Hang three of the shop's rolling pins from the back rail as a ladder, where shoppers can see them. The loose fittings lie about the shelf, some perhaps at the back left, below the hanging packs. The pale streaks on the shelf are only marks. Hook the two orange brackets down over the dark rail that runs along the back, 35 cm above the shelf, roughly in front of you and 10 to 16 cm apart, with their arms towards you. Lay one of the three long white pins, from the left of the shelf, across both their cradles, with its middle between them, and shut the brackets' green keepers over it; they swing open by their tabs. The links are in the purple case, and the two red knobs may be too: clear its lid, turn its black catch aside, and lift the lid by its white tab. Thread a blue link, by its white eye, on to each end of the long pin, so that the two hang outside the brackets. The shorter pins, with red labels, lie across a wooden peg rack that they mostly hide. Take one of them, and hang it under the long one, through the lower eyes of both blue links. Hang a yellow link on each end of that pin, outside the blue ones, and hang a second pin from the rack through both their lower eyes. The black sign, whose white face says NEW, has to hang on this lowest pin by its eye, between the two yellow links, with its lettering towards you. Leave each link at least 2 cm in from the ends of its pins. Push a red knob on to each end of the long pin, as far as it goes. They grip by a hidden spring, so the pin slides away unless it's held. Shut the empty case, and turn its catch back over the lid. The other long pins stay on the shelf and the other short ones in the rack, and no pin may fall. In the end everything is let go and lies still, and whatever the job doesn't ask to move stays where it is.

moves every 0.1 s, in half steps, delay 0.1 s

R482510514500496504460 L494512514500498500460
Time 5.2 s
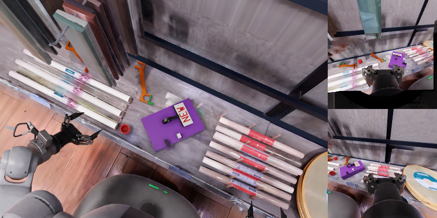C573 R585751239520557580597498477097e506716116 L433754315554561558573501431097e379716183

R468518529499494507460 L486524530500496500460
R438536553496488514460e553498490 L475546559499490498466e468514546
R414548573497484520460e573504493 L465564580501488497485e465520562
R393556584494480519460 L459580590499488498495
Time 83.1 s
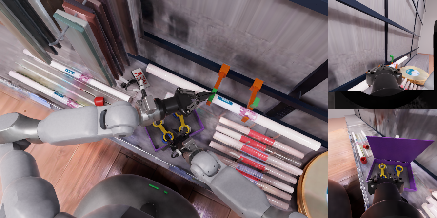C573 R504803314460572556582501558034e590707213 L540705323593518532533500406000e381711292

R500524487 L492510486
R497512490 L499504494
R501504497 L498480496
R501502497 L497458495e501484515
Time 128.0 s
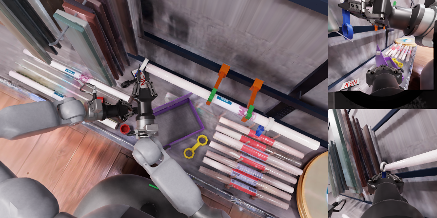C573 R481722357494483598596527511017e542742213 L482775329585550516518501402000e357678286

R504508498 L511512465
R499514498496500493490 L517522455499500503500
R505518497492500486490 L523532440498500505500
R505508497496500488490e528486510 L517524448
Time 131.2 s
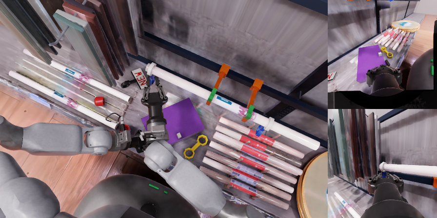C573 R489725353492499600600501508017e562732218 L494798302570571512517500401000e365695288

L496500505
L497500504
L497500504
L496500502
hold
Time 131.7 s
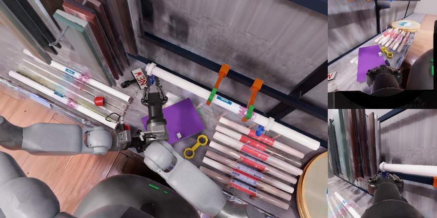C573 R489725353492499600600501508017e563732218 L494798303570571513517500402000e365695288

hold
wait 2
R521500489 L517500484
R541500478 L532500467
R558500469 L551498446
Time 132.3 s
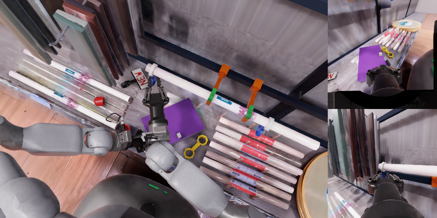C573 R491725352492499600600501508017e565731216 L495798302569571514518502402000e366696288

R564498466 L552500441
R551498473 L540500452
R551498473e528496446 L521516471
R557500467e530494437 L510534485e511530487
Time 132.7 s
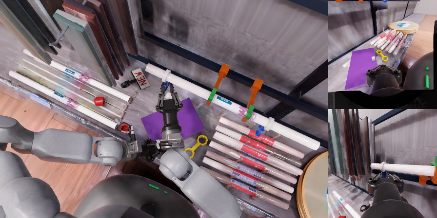C573 R502725346492499600600501508017e573728208 L504798293570570513518501402000e371703289

R554498474 L506534490e509528486
R553498472 L498528496
R557498467 L493526504
R551500473 L492524502
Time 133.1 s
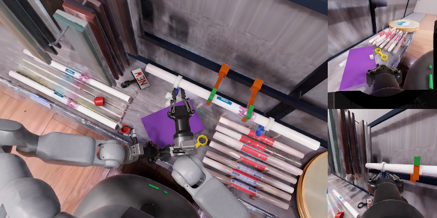C573 R514725339492499600600501508017e579726197 L504804292570570513518501402000e372707287

R541500478e518488457 L484514508
R538500478e515490456 L476506515
R528498485500500500522 L474504523
R511498494500500500522 L481504524
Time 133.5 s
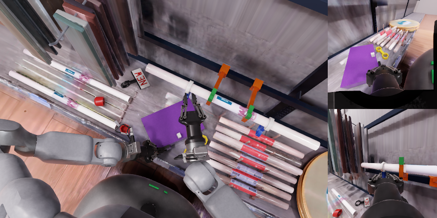C573 R521725336492499600600501508018e583723190 L501806294570571513518500402000e371706287

R497498499500498500519 L490502528
R496498500500498500506 L491502534
R500498484 L498502539
R502498470 L506502540
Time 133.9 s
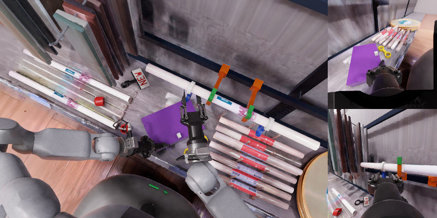C573 R522725335491499600600501509038e584722188 L499806299570571512517500402000e370704287

R503500451 L506500524
R503500442 L504500507e499508494
R500502457 Le498506492
R500500470e500498470 L499490494
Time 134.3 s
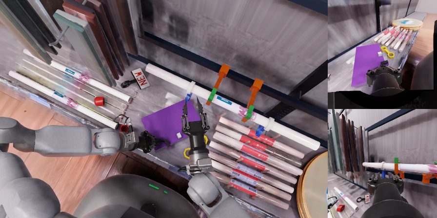C573 R523725326491499600600501509038e586720181 L500806303569571513518501402000e370704288

R500498470e497498470 L497478490
R501498481 L496470493
R501496493 L500470496
R500496500 L502474499
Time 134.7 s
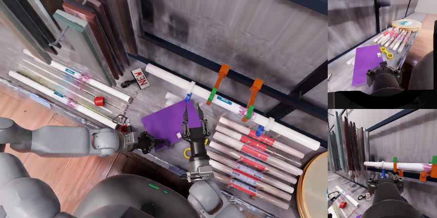C573 R523726322491499600600501509038e586719176 L499802302569571513518501402000e369702287

L502478499
L500482500
L500484500
L501486502
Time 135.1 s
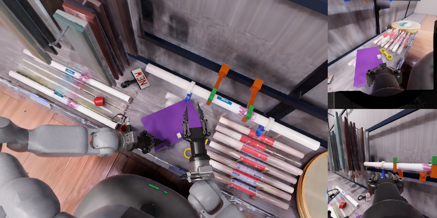C573 R523725322491499600600501509038e586719176 L499798301569571513518500402000e368700287

L500488500
L500488500
L500490500
L501494502
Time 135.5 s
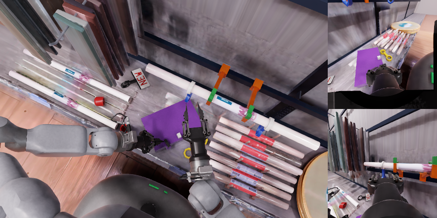C573 R523725322491499600600501509038e586719176 L499795301569571513518500402000e367699287

hold
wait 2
L481504510500488504540
L462508518501478506540
L462508509501482506540
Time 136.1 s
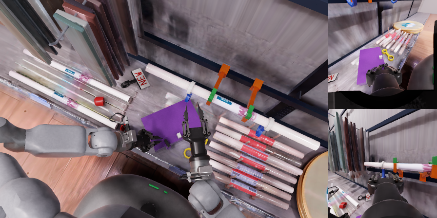C573 R523725322491499600600501509038e586719176 L497795304567572518524502403019e366699287

L471508504502486504534
L471506509503484501522
L465510507501484502511
L434520517501476502500
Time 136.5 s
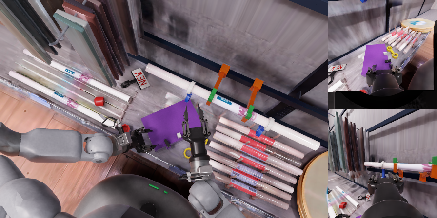C573 R523725322491499600600501509038e586719176 L489797307562573528537504407062e362696283

L406526527502466499500
L378538526497464499500e460468463
L371538526495464498500e461464464
L375532526493466504500
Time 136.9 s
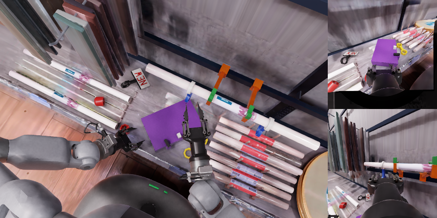C573 R523725322491499600600501509038e586719176 L470802312556572541557502418062e357692279

L389526521491470505500
L423516514493478504500
L444512509496486505500
L477504503498494501500
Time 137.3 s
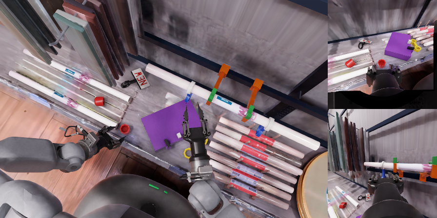C573 R523725322491499600600501509038e586719176 L450807316545576547572500430062e352685277

L491502500
hold
hold
R496516484493496495526 L506508499500488500500
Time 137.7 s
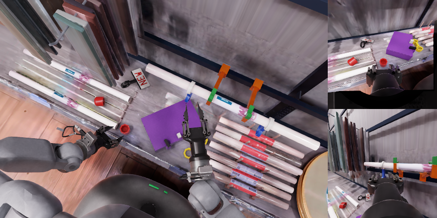C573 R523725322491499600600501509038e587719176 L448807316544577547573500432062e352685276

R495530469484494491526 L513512500503476501500
R501558438474484485518 L529522498502474499500
R506576418468474478500 L532532505502476499500
R533590410468468474500 L525536521502486499500
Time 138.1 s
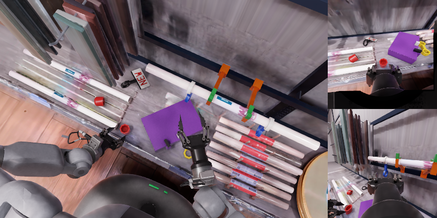C573 R521736311480517596597493522064e592709169 L452811317534576556584502446062e355694275

R548590411473464476500 L519538526
R559584428479470477500e521416441 L508528528
R559576444484478479500e508444460 L508520514
R542548468492488486500 L506510506500500500469
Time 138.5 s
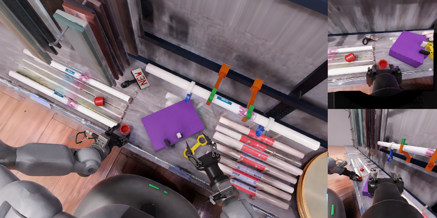C573 R527750297462534586588485545064e598693158 L454816321533576556585502447062e359701275

R529532482495494491500 L504504503500500500469
R517530482495492491500 L503502501500500500479
R518536479494492489500 L502500499500500500487
R517540477492494489500 L502480499500500500487
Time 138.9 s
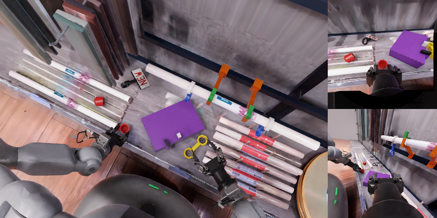C573 R531757292458539582583481552064e599689156 L455817322533576557585502448045e359702275

R515542476492494489500 L502462499500500500487
R510526485496496493500 L519430497498500496490
R508512494 L536410490496500493490
R504504498 L580414480492498486490e497504490
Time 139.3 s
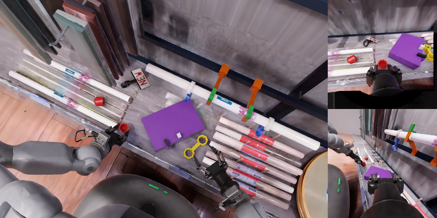C573 R533762289458545579580478555064e599688155 L456808321533576556585501448045e358699276

R504504498 L609430467488496482490e515544485
R504504498 L625436458486494478490
R504504498 L619438464487494480490
R504502500 L622436465486496478490
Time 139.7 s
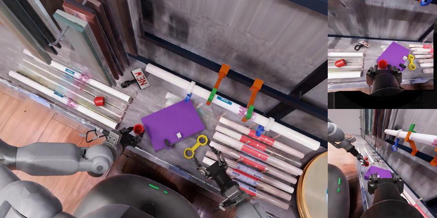C573 R533762289458545579580478556064e599687155 L476795314540577550587487452045e361705274

L619436464486496478490
L617436465487494480490e562582481
L619438464487494480490e572586473
L616440463487494480490
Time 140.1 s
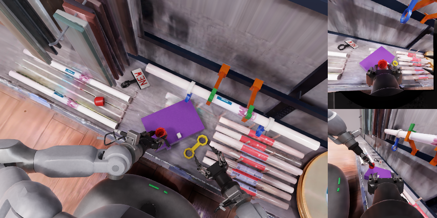C573 R533763289458545579580478555064e599687155 L500783307549575544585470458045e373720273

L614440467487494480490
L602444471488496482490
L589454475490496485490e578552477
L561468483493496490490e559540475
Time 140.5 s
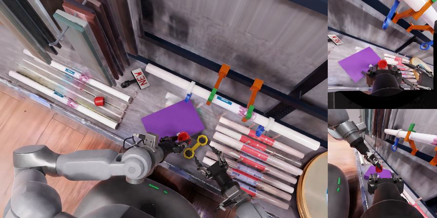C573 R533763289458545579580477555064e599687155 L525770299558572539581454465045e390733270

L543478486494498492490
L519492497
L507496501
hold
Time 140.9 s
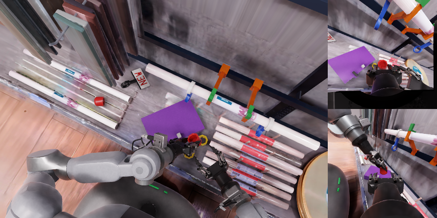C573 R533763289458545579580477555064e599688155 L530767298560571537580450467045e397737268

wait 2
R491508514504504498500
R485516526509508495500
R472522537506504499500
R469526544
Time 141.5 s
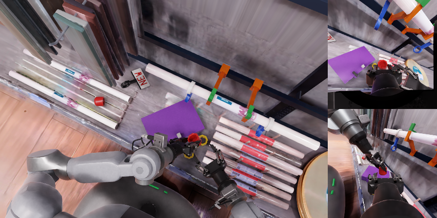C573 R532765292462543582581474552064e598692158 L530767298560571537580450467045e397737268

R479518541
R480512531
R490506515500500500467
R494500506500500500467
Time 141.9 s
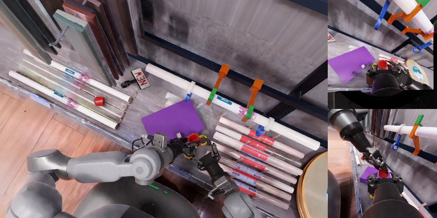C573 R529768299462543582582474552059e596700163 L530767298560571537580450467045e397737268

R496500502502500499477
R498498501502500499488
R498498501500500500488
R498498501500500500488
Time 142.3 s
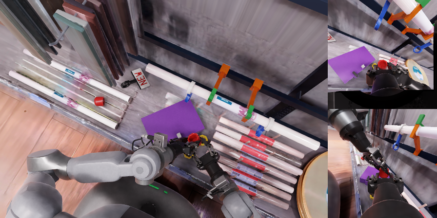C573 R528769299462543582582474552044e596700163 L530767298560571537580450467045e397737268

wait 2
L500500500500500500526
L500500500500500500526
L500500500500500500520
R495500498 L502498499502500499505
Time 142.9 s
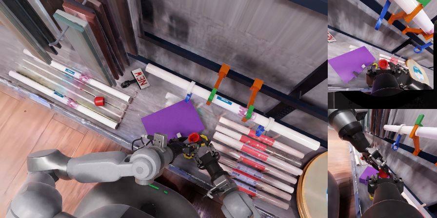C573 R529768299463543582582473551044e596700163 L530768298559571537580450467066e397737268

R495502498
R495502498 L504498498
R495502498
R495502498
R495502498
R495502498 L487482489
R495502498 L474464480
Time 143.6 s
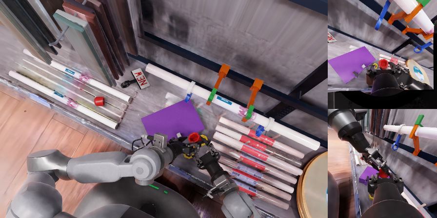C573 R529768299462543582582473551044e596700163 L529767298559571538580450467069e396737267

L438460490495490498494
R505498502 L408470501488480499494
R515494485502496499490 L391508533481466499500
R522492470502490499490 L384538559476454497500e424480438
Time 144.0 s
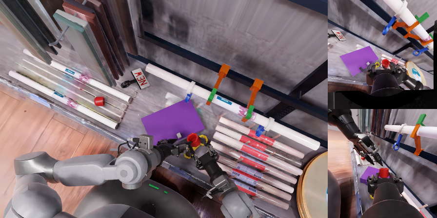C573 R527768299461542582581474553044e597700163 L516761297557572539582447479064e387734264

R542516455501462497490 L377558575474450498500e432480432
R554538449503436496490 L378560574471450497500
R593552453506438490490e502506521 L376562577473450501500
R595548454507442492490e496530536 L376560577473450501500
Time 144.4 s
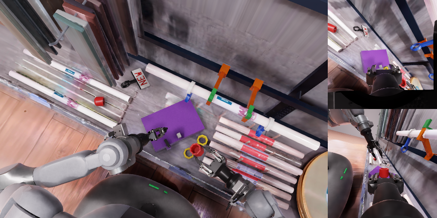C573 R531771287434540563557472577044e599695163 L493771310546579541580443519064e374730253

R577528475506464494490 L374560574472450499500
R562514494506484494490 L373560577474450498500e488500456
R536506487505488497490 L375560576472450499500e503510462
R534504491505490497490 L375564571470448500500
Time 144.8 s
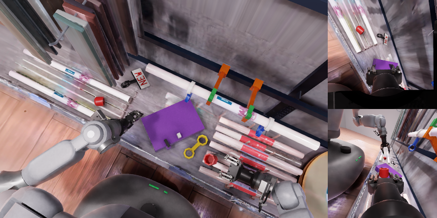C573 R544776280421541546534467588044e598698168 L470782325534586538565449556064e369728246

R560500477510488493490 L371562573472448499500
R588496465514486488490e497502490 L374562569470450500500
R621484458517498482490e473526440 L373560572470450500500
R637468463523512479490 L377560570471450497500
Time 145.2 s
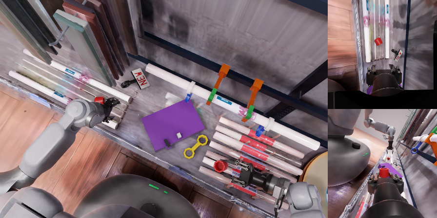C573 R555776273418542540522459589044e597699166 L446794339524592530538463585064e372730246

R649442473527530474490 L385558561471454497500
R667420477532544467490e445494371 L393554555474458498500e507492551
R679408470528558460490e460430353 L421540540481468499500e497484545
R667394481527562456490e460412365 L437530527488478502500
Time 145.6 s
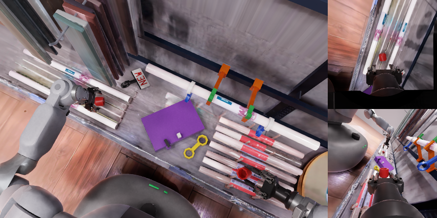C573 R579770266436547560530443577044e586705146 L425803352520596520509478597064e375730253

R632390493522560456490 L471518509492490502500
R614390501520562457490 L486510499
R603384511520566457490 L494504494e481482510
R593384514519566458490 L494504494e476476510
